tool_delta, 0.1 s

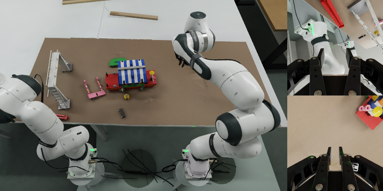R 249 847 656, 0 100 -1, -73 1 68, 20. L -690 957 426, 77 59 -25, 47 -25 85, 47. Camera 1126, 2 89 46, 100 -2 0

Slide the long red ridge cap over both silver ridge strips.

R500500500500500500499 L537488515493498484500
